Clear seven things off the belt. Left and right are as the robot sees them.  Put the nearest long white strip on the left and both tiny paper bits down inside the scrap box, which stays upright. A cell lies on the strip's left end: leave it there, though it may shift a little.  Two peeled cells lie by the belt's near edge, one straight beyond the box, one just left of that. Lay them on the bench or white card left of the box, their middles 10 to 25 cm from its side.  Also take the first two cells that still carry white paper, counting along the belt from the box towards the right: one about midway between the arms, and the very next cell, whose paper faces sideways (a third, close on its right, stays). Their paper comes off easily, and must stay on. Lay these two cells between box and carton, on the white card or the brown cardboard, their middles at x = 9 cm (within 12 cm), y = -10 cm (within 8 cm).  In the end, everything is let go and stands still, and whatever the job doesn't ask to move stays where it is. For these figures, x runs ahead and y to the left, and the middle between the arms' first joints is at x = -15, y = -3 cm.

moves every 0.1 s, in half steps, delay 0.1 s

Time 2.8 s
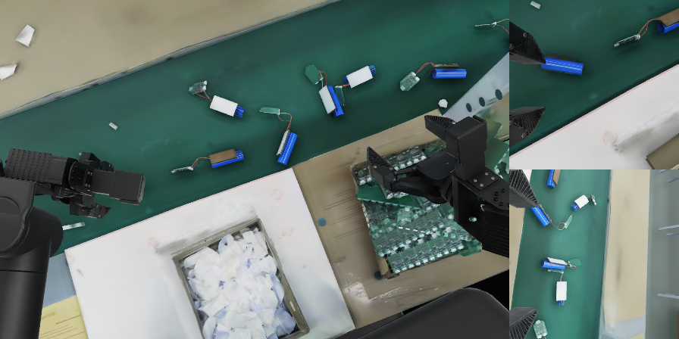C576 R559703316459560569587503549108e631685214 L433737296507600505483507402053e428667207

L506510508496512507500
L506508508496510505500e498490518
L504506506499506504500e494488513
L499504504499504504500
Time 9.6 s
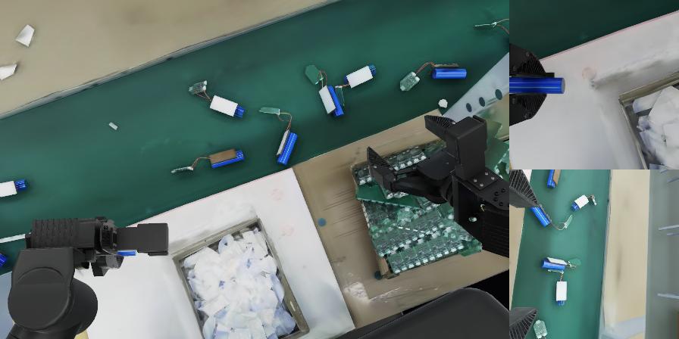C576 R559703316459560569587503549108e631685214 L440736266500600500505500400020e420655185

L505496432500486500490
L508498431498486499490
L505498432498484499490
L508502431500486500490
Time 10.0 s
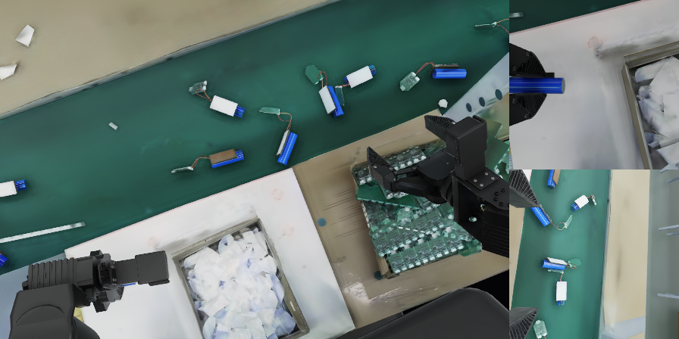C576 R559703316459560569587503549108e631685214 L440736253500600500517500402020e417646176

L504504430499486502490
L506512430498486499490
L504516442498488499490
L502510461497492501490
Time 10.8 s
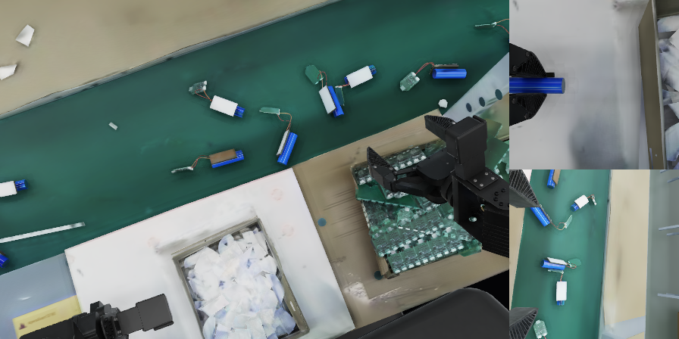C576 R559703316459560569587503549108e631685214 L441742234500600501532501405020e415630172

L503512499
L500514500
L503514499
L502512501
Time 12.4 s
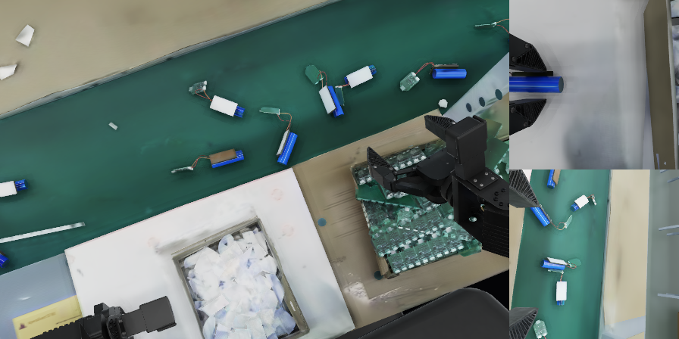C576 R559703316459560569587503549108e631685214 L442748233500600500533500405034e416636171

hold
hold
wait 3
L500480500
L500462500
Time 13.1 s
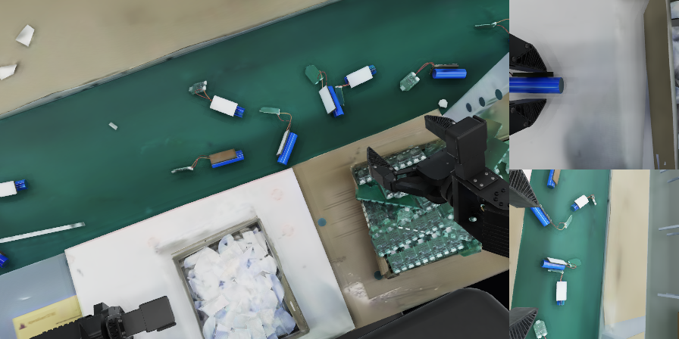C576 R559703316459560569587503549108e631685214 L442748233501600500533500406034e416635171

L492446510
L489440515
L472454535501504503500
L460470546501506503500
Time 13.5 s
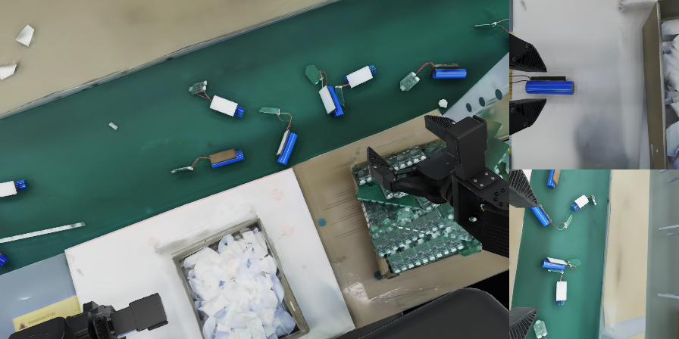C576 R559703316459560569587503549108e631685214 L439738235501600499532499405034e414626173

L452488550
L452498552502502501500
L454504552503502499500
L452506552503502499500
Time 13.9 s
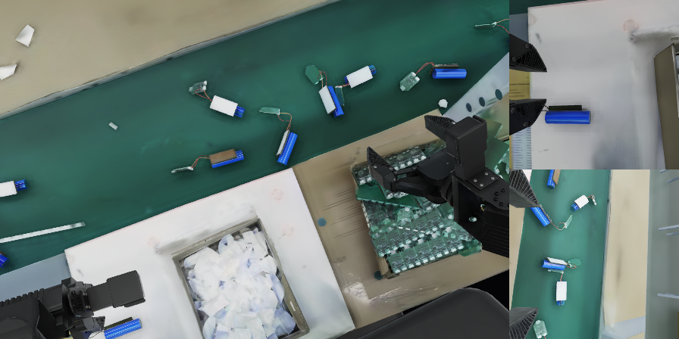C576 R559703316459560569587503549108e631685214 L430736244500600499529499404034e414630174

L452508552502502501495
L454508550502502501495
L454508550500502500495
L452508550500502500500e514562521
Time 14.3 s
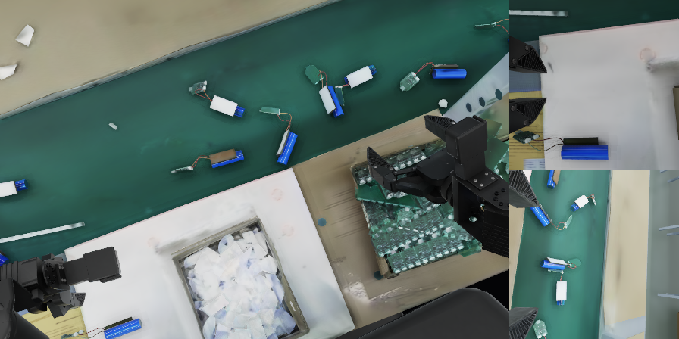C576 R559703316459560569587503549108e631685214 L421737254500600500527500404031e416641175

L454508552503502499500
L454508552503502499500
L452508552500504500500
L454508550
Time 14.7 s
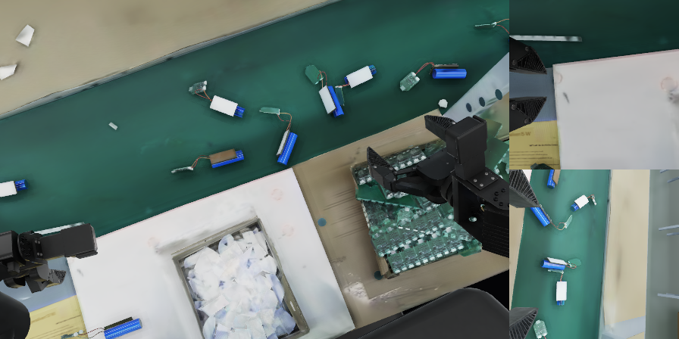C576 R559703316459560569587503549108e631685214 L411739263500600500524500403029e418651181

L454506552502502501500
L459506548
L473504531
L479504525500502500495
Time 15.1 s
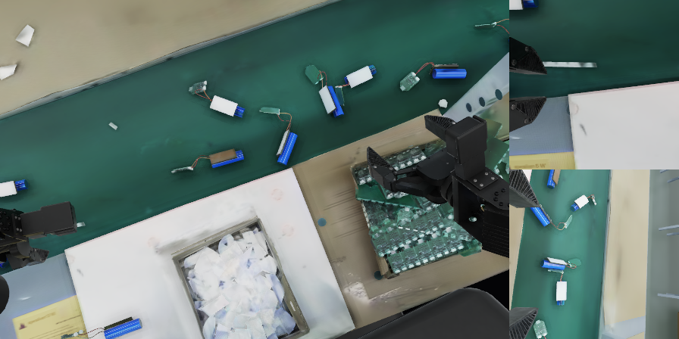C576 R559703316459560569587503549108e631685214 L402741272500600500522500403029e420657190

L480504523500504500495
L482504522
L489502513
L494502511
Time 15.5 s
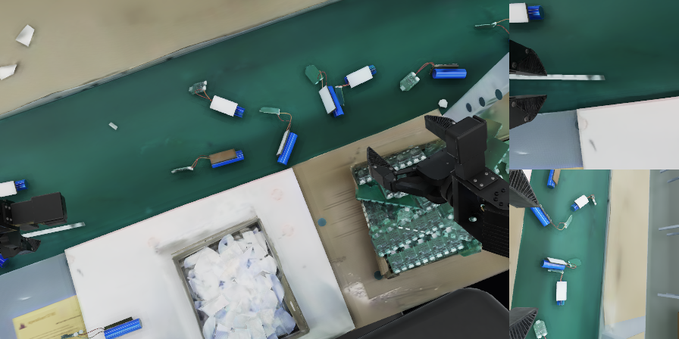C576 R559703316459560569587503549108e631685214 L398741277500600501521501402025e421658195

L492502510
L492502512
L492502510
L498502506
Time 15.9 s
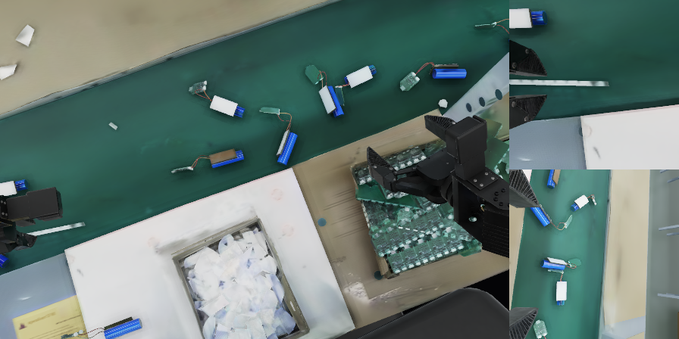C576 R559703316459560569587503549108e631685214 L396742279500600501521501402025e421659198

L498502506
L498502508
L495502509
L496502507498502499500
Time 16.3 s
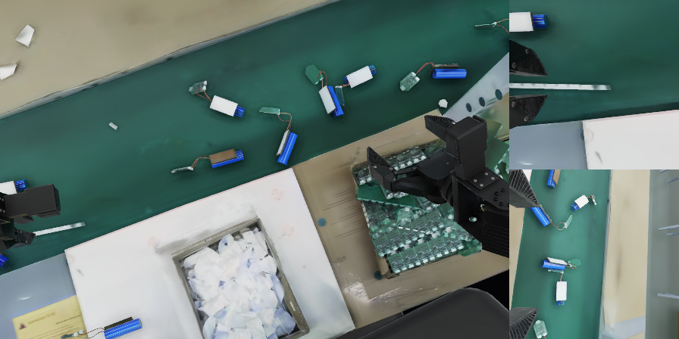C576 R559703316459560569587503549108e631685214 L395742280500600501521501402025e422659200

L499502504
hold
hold
hold
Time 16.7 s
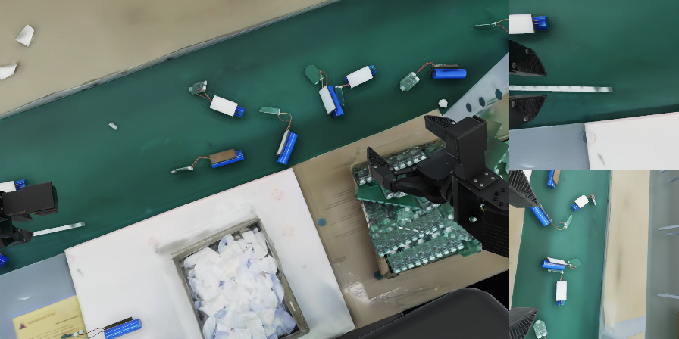C576 R559703316459560569587503549108e631685214 L394742280500600500520500402025e422659201

L499524496
L496540492
L497540489
L500534494
L501530498
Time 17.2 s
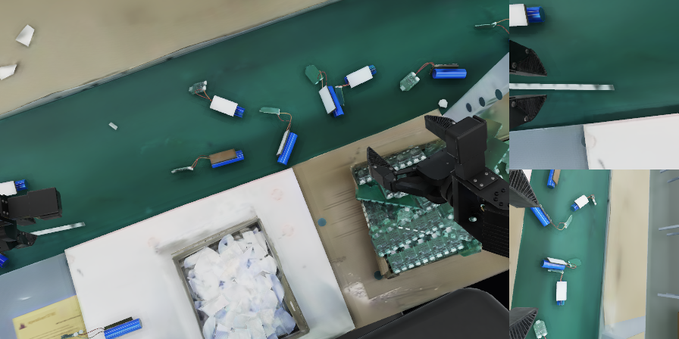C576 R559703316459560569587503549108e631685214 L394748279500600500520500402025e423661202

L501526498
L500518500
L500514500
L499512502
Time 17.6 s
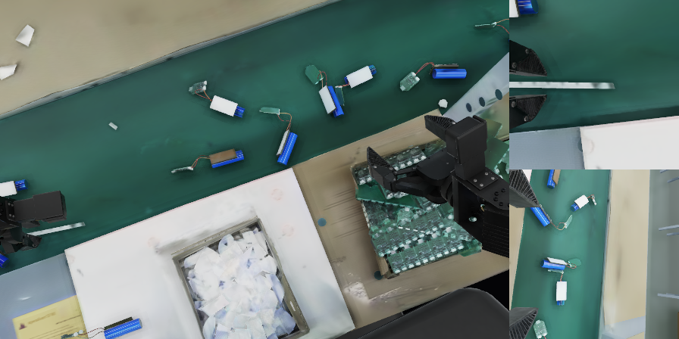C576 R559703316459560569587503549108e631685214 L394753279500600500520500402025e424662204

L499510502
L500510500
L500510500
L500510500
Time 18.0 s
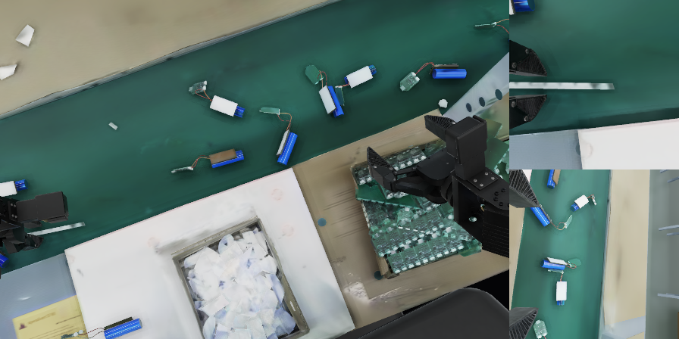C576 R559703316459560569587503549108e631685214 L394755279500600500520500402025e425663204

L500508500
L499504502502502501475
L500504500500502500475
L501504498500500500484
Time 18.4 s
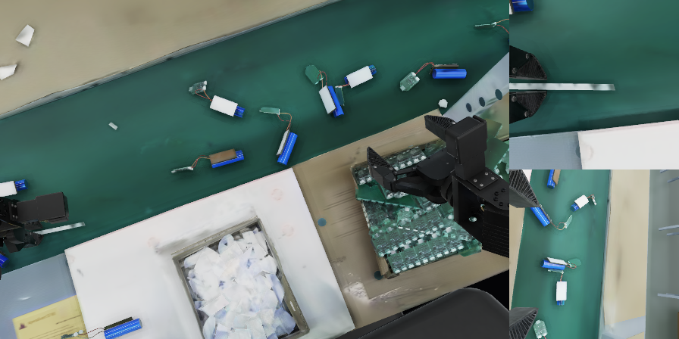C576 R559703316459560569587503549108e631685214 L394756279500600500519500402011e425663205

L501504496500500500494
L503504497500500500494
L503504497500500500494
L501504496
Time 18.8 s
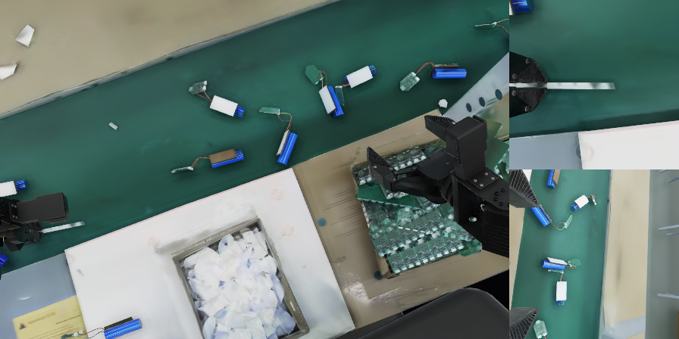C576 R559703316459560569587503549108e631685214 L394756280499600501519501402006e425663205

L501504496
L503504497
L503504497
L501504496
L501504496
L503504497
L501504496
L501504496
L503504497
L503504497
L501504496
L501504496
L519502500
L535500503
L546488507
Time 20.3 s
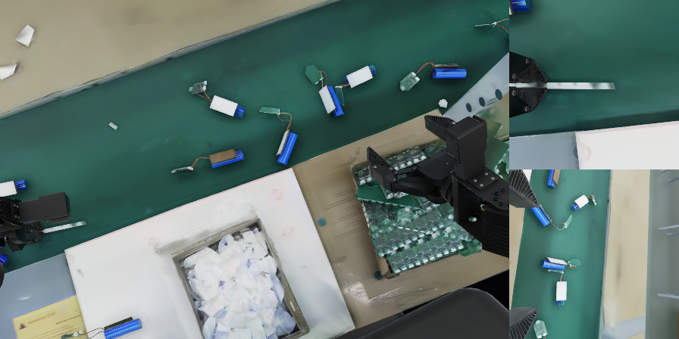C576 R559703316459560569587503549108e631685214 L395756280499600501520501402006e425663204

L544476508
L539454511
L537440510
L532434511500502500494
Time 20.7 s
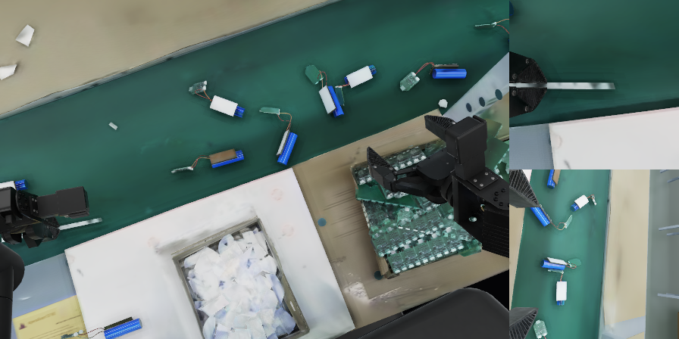C576 R559703316459560569587503549108e631685214 L404750281500600500520500402006e425664200

L532434511501504498494
L532434511503510499494
L534434507504516501494
L542442499502518501494
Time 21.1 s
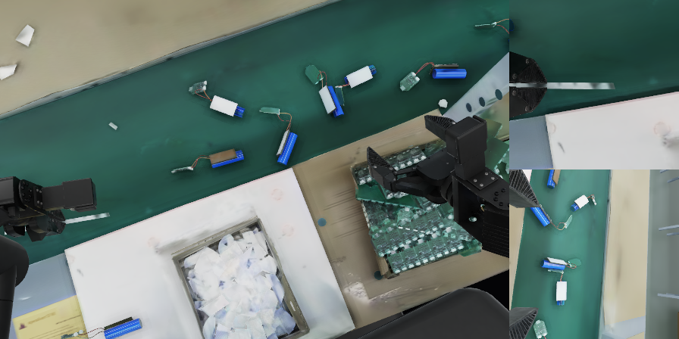C576 R559703316459560569587503549108e631685214 L412737282501600500515500401006e423661197

L550448495500518500494
L556458491502516501494
L561466486502516501494
L566478479500518500494
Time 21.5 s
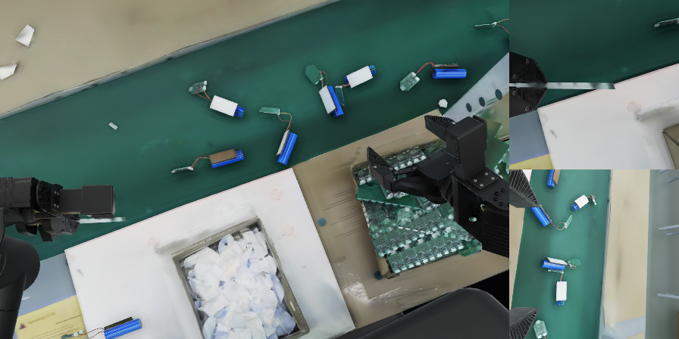C576 R559703316459560569587503549108e631685214 L422728280500600500502500400006e421658194

L566484479500518500494e490480484
L563490474499518502494e490480486
L563492474501518503494
L568496474500518500494
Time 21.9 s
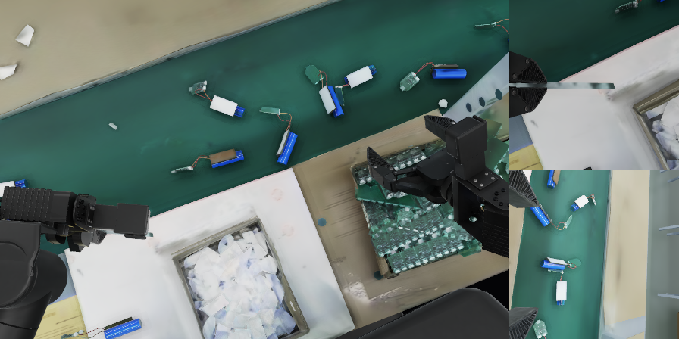C576 R559703316459560569587503549108e631685214 L436726276500600500490500401006e419656191

L566498471500518500494
L566498473500516500494
L566498471500516500494
L568498472501518498494e498496499
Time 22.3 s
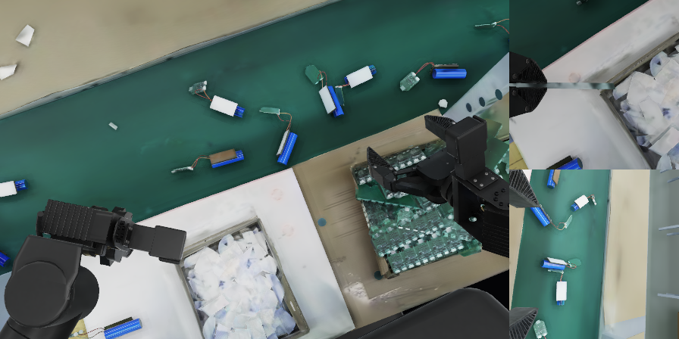C576 R559703316459560569587503549108e631685214 L449725270500600500478500402006e420656189

L570498472501518498494e499496504
L565496475500518500494
L568496474500518500494
L568496474500518500494
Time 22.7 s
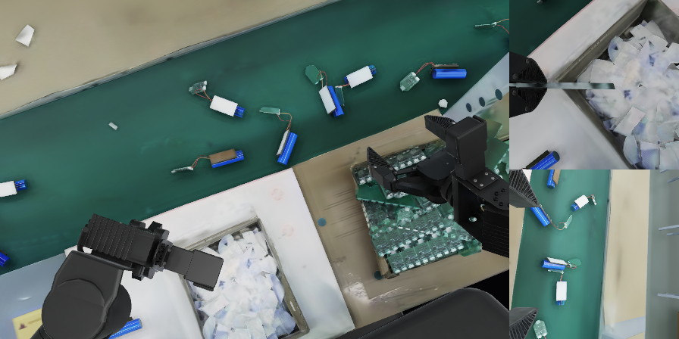C576 R559703316459560569587503549108e631685214 L463725265500600500466500406006e420657190

L570498472500518500494
L569498474501518498494
L570498472501518498494e508512521
L568500472500518500494e508512526
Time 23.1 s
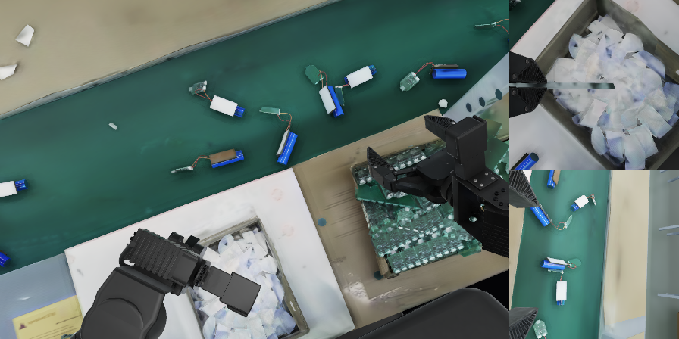C576 R559703316459560569587503549108e631685214 L476725259500600500455500411006e423662192

L568500474500518500494
L567508476501514498494
L560512478501508498494
L542510482e510512522
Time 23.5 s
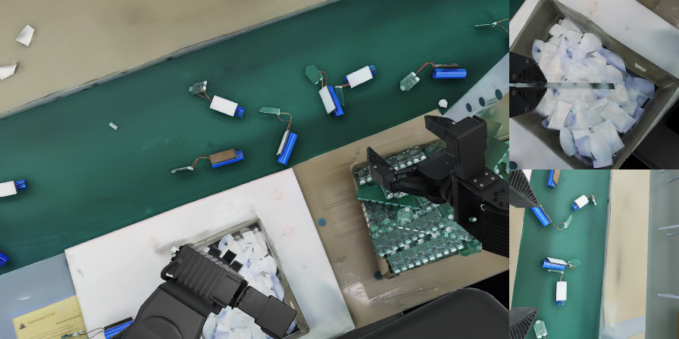C576 R559703316459560569587503549108e631685214 L489727254500600501446501416006e426666196

L530516487e503502522
L521520494
L520522492
L512514496
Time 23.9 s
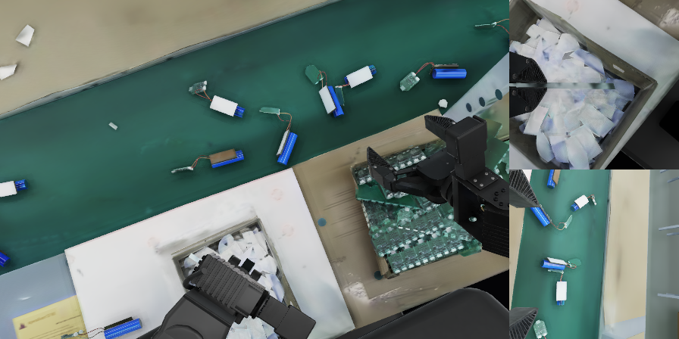C576 R559703316459560569587503549108e631685214 L495730252500600501445501417006e428668198

L505514497
L499514502e493490515
L500516500e492486518
L495512503
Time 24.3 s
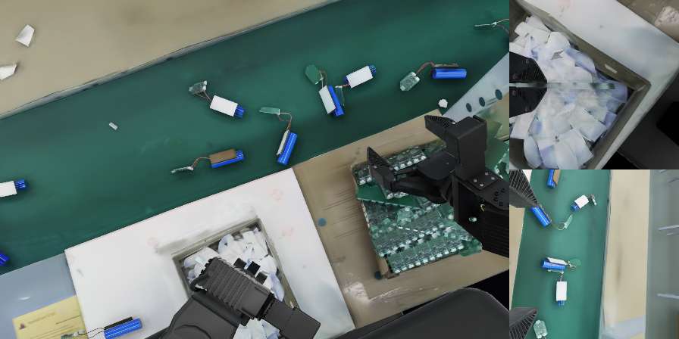C576 R559703316459560569587503549108e631685214 L497734251501600500445501417006e429669199

L496506501
L495506503
L497508503
L496510501e494490513
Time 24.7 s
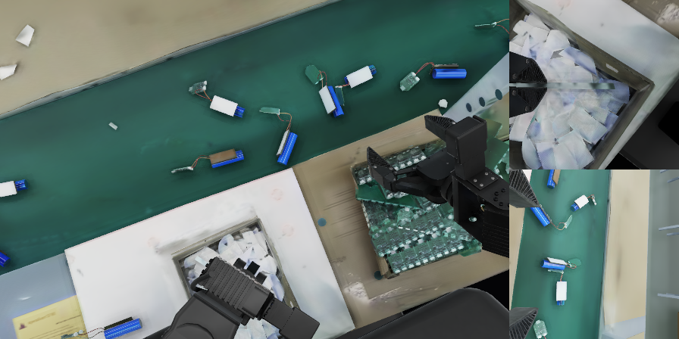C576 R559703316459560569587503549108e631685214 L497735251501600500445501417006e428668200

L497510501e493490515
L494504504
L495500503
hold
